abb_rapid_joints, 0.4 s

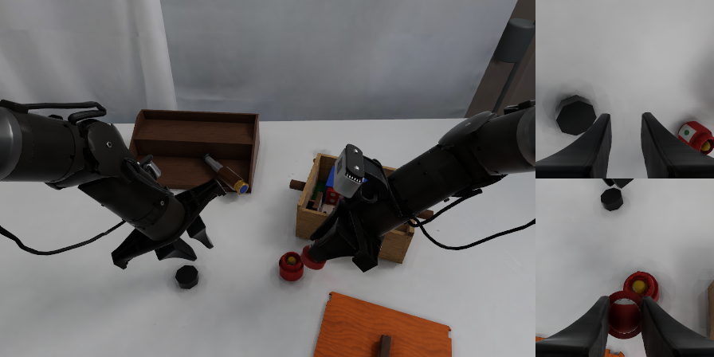R joints -5 113 -62 60 55 -104, 322 -74 84, -4 72 -70, 95 -18 -24, 22. L joints -15 107 -60 -29 33 -28, 339 99 62, 20 -35 -91, 43 -81 40, 22. Camera 16 -10 485, 74 1 -67, 1 -100 -1
T_ROB_R: MoveAbsJ [-5.3,113.4,-62.3,60.1,55.0,-103.9], vmax, fine, tool0;
T_ROB_R: g_MoveTo 21.6;
T_ROB_L: MoveAbsJ [-14.9,107.0,-59.8,-28.6,32.7,-27.9], vmax, fine, tool0;
T_ROB_L: g_MoveTo 22.1;

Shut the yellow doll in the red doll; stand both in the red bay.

T_ROB_R: MoveAbsJ [-5.2,113.4,-61.5,60.3,55.8,-104.3], vmax, fine, tool0;
T_ROB_R: g_MoveTo 0.0;
T_ROB_L: g_MoveTo 22.6;
